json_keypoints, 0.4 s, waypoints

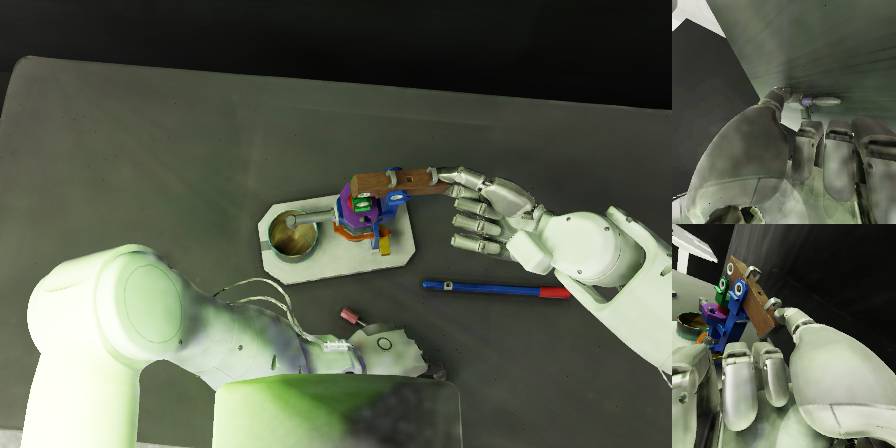R 488 -132 199, 35 91 22, 4 -25 97, 25, tips -50 -74 198, -48 -108 198, -29 -73 101, -9 -77 96, 10 -85 87. L 225 -121 10, -33 -38 -87, 76 -65 0, 27, tips -45 78 195, -45 114 195, -23 80 98, -2 81 92, 15 86 84. Camera 175 2 1053, 28 0 -96, 0 -100 0
{"right": {"points": [446.2, -241.1, 172.8, 487.1, -126.0, 176.7, 489.1, -137.2, 220.7], "thumb": [-50.0, -73.7, 198.1], "index": [-48.1, -108.0, 197.6], "middle": [-29.1, -73.5, 100.6], "ring": [-9.0, -76.7, 96.0], "little": [10.5, -84.7, 87.1]}, "left": {"points": [263.9, -76.0, 113.6, 242.7, -136.6, 9.5, 207.0, -106.0, 9.6], "thumb": [-44.6, 78.4, 195.2], "index": [-44.7, 114.3, 194.7], "middle": [-23.2, 80.2, 98.0], "ring": [-2.2, 81.1, 92.5], "little": [14.9, 85.8, 84.0]}}

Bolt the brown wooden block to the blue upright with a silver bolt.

{"right": {"points": [446.2, -241.0, 173.0, 487.7, -129.1, 189.1, 488.6, -134.0, 208.4], "index": [-48.0, -107.8, 197.6], "middle": [-29.1, -73.3, 100.8], "ring": [-9.0, -76.8, 96.0]}, "left": {"points": [264.1, -75.8, 113.4, 232.8, -127.6, 9.3, 217.6, -114.6, 9.3], "thumb": [-41.2, 84.9, 192.2], "index": [-42.2, 107.0, 192.0], "middle": [-23.2, 80.1, 98.1]}}
